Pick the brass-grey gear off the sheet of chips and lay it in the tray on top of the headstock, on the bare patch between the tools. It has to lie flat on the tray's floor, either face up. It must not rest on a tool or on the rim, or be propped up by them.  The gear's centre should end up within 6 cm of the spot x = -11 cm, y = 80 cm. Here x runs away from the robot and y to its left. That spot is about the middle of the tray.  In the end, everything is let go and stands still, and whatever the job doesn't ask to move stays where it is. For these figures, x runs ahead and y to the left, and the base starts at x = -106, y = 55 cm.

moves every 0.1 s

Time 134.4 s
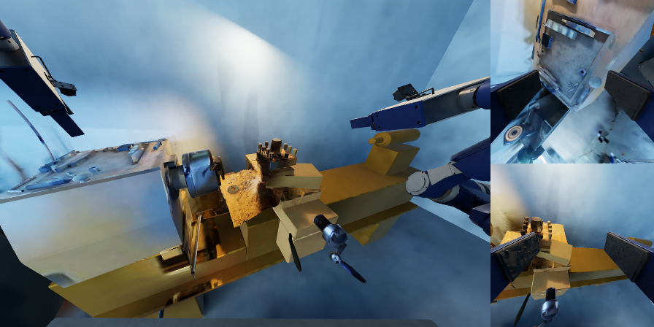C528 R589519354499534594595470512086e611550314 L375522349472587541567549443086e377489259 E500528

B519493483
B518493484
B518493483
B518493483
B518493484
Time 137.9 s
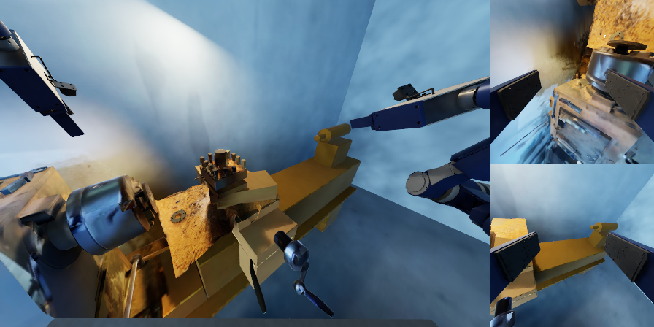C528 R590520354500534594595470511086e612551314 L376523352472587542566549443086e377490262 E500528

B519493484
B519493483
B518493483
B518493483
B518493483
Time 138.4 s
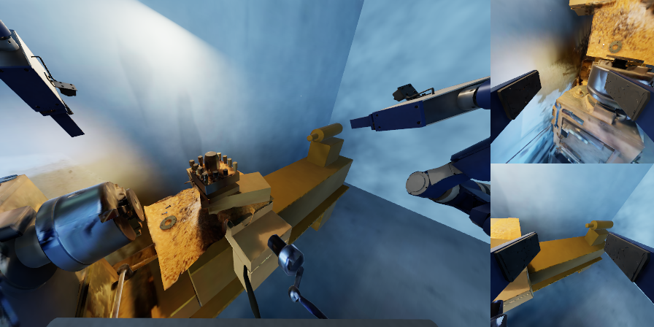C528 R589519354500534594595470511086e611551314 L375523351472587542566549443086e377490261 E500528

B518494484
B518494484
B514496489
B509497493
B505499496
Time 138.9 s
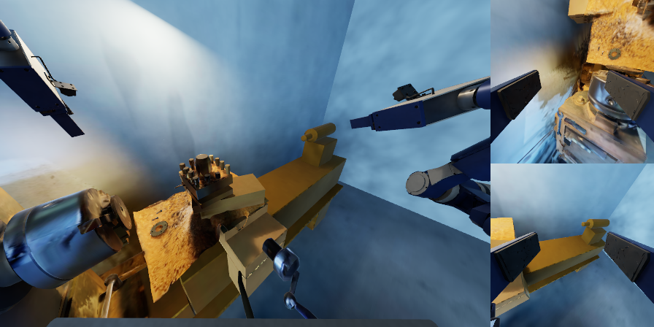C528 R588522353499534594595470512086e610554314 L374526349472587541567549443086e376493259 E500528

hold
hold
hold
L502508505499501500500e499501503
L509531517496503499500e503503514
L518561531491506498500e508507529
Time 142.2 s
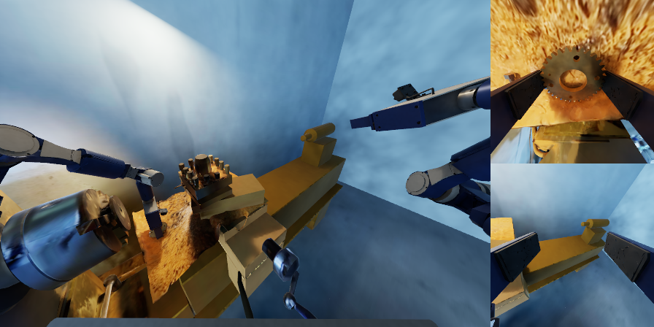C528 R588522353499534594595470512086e610554314 L394651355493600497562502421077e389526305 E500528

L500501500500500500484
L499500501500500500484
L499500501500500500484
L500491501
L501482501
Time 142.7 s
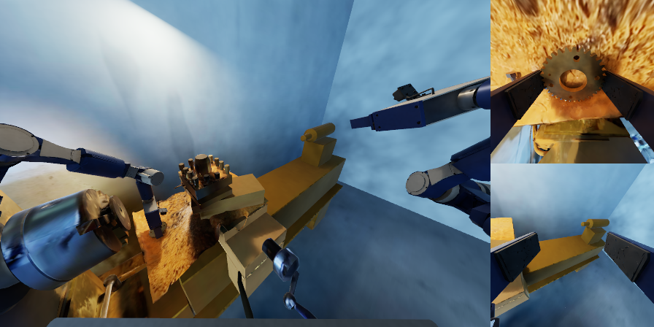C528 R588522353499534594595470512086e610554314 L394651355493600497562502421077e389526305 E500528

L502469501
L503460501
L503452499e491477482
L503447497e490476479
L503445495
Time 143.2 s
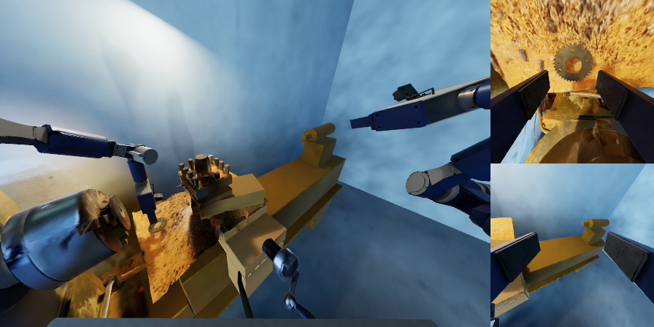C528 R588522353499534594595470512086e609554314 L395626354492600497562503422061e386514297 E500528

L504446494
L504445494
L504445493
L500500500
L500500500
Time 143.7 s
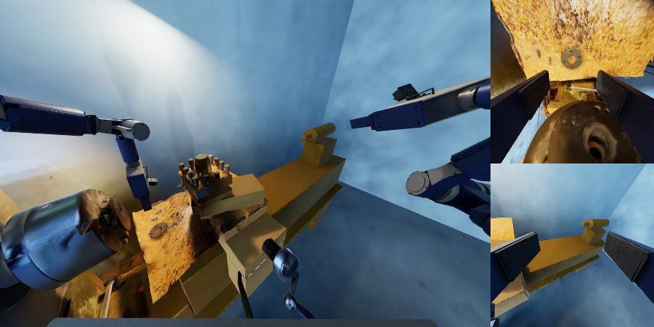C528 R588522353499534594595470512086e610554314 L397607352492600497562503421061e386506289 E500528

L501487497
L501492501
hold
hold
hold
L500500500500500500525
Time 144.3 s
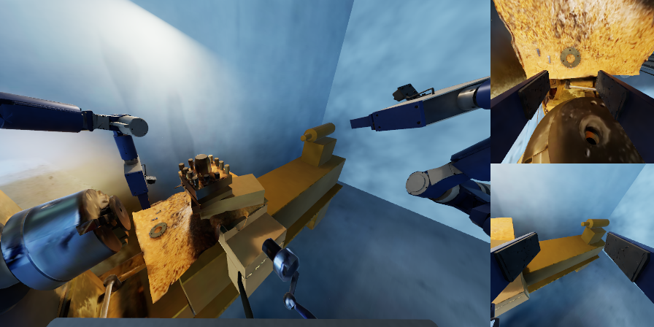C528 R588522353499534594595470512086e610554314 L397604352493600498562503422070e386506288 E500528

L500500500500500500525
L500500500500500500507
hold
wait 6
L500510502e502504505
L501536507499500499500e506513516
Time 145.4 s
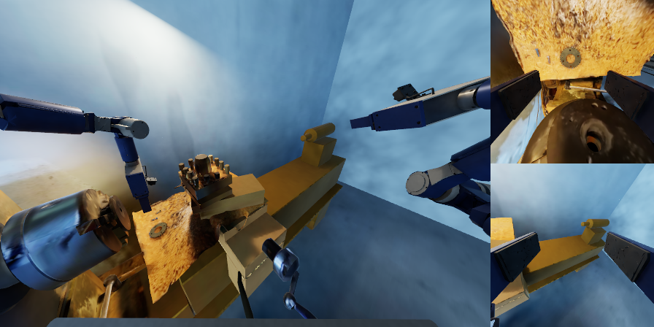C528 R588522353499534594595470512086e610554314 L397609352493600498562503422085e386507290 E500528

L501562510e510524527
L499575508498500499500e512531531
L497569504e511530527
L497546500e507520516
L499518499e503508506
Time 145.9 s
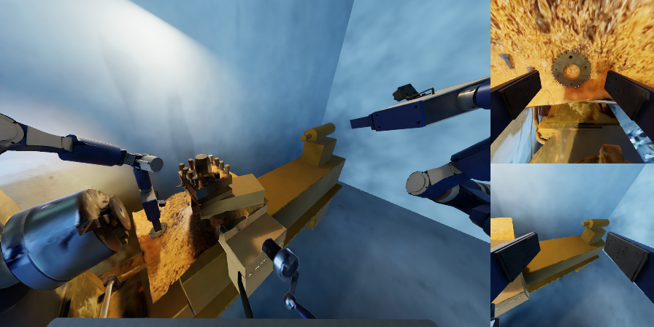C528 R588522353499534594595470512086e610554314 L396639355494600495562500422085e391520302 E500528

L500503500
hold
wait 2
L498505500499500499500
L497509500498501498500
L497510499498500498500e482513503
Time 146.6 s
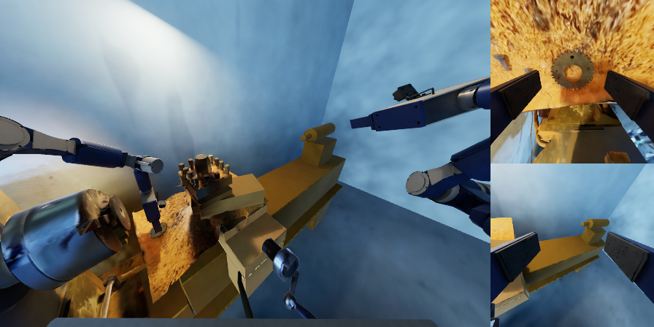C528 R588522353499534594595470512086e610554314 L396642355495600494561498421085e390522303 E500528

L497509499498500498500e480513502
L497509499
L498507499499500498500
L499505500
L499506500
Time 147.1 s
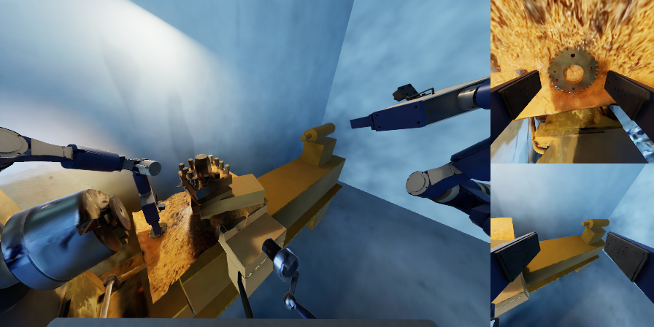C528 R588522353499534594595470512086e610554314 L395645355498600492561495421085e384527304 E500528

L499506499e492508501
L500505499e491508501
L500505500
L500503500
L499503500
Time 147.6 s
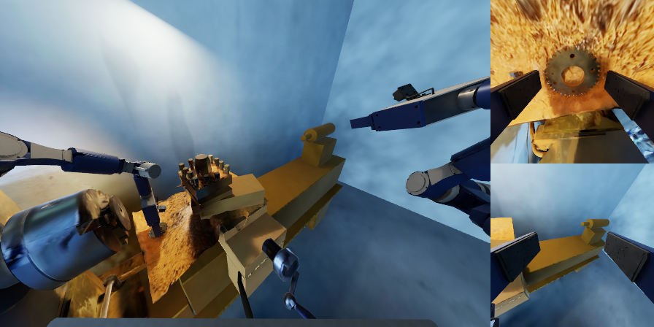C528 R588522353499534594595470512086e610554314 L395648354498600492561494421085e382529305 E500528

L500504500
L500503499
L500503500
L500503500
L500502499
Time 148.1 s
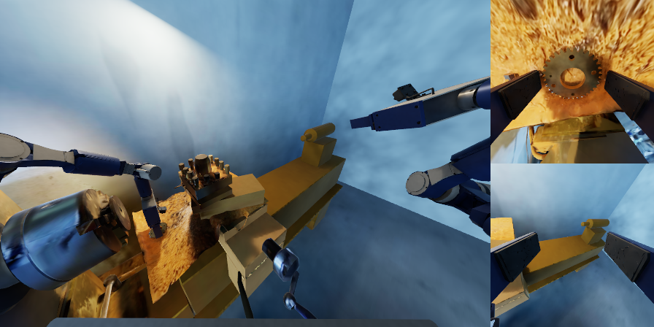C528 R588522353499534594595470512086e610554314 L395649354499600492561494421085e382530305 E500528

hold
L500502500
L500502500
L500502500
L500502500
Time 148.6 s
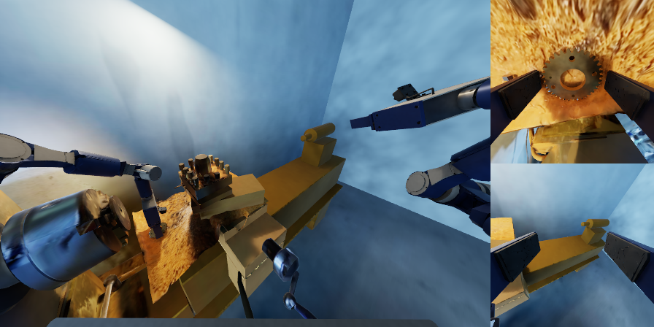C528 R588522353499534594595470512086e610554314 L395650354499600492561494421085e382531305 E500528

L500503500
hold
L499501500
L499502500
L500503500
hold
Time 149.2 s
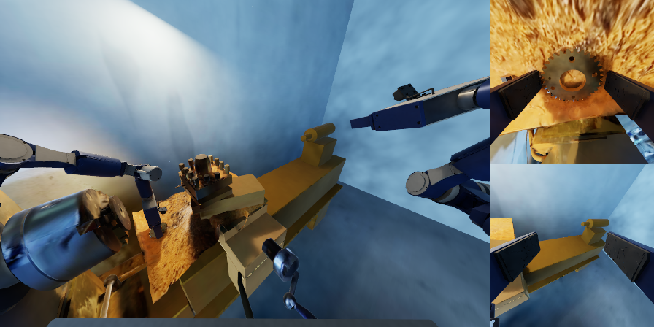C528 R588522353499534594595470512086e610554314 L395651354499600492561494421085e382531306 E500528

L500501501500500500475
L500501501500500500475
L500501499499500500484
L500501499499500500484
L500501499500500500484
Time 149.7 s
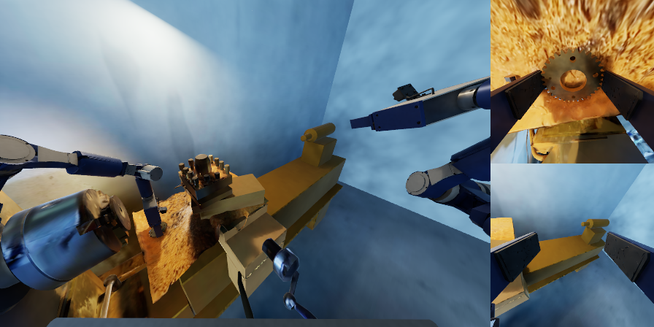C528 R588522353499534594595470512086e610554314 L395651355498600492561495421077e383531306 E500528

hold
hold
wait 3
L501494499
L501487500
L500479501
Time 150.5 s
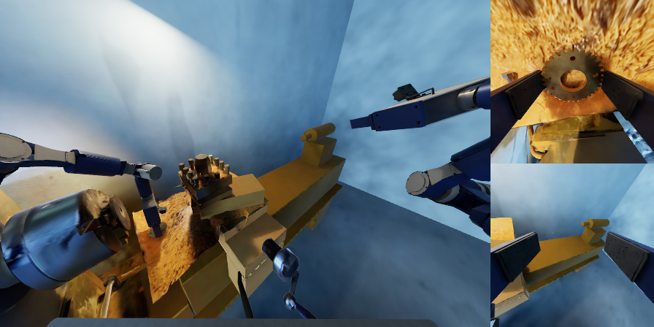C528 R588522353499534594595470512086e610554314 L395649354498600491561494421077e382530305 E500528

L500472503
L501464502
L502458501
L502453499
L503450497e494481484
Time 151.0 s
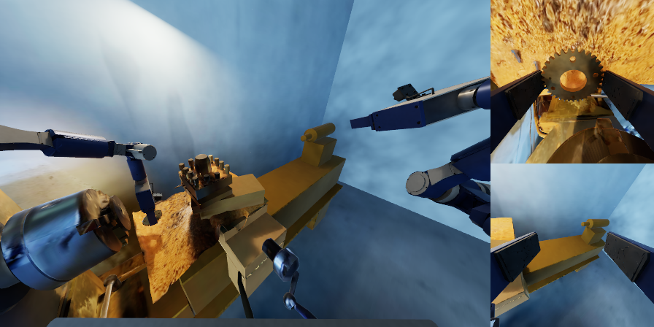C528 R588522353499534594595470512086e610554314 L395627354498600491561494421077e382520299 E500528

L504449496e494482484
L503450494
L503450493
L504450493
L504450492
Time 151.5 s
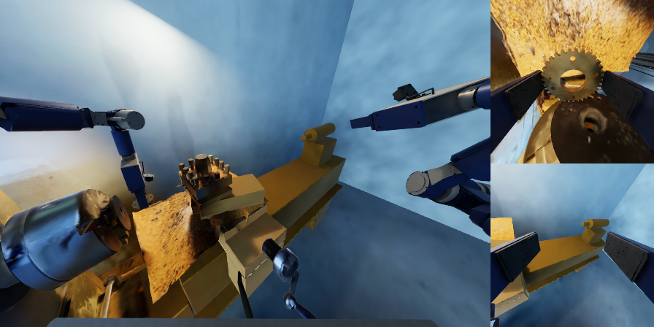C528 R588522353499534594595470512086e610554314 L397602351498600491562494422077e381511291 E500528

L504450492
L504450493e500492491
L504450493e501494493
L504450492
L504451492
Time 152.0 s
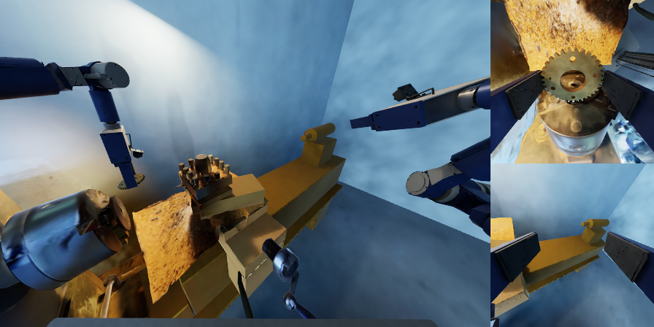C528 R588522353499534594595470512086e610554314 L399572347498600491562494422077e384505286 E500528

L504454492
L504457493
L502476496e506502504
L501495499e497504503
hold
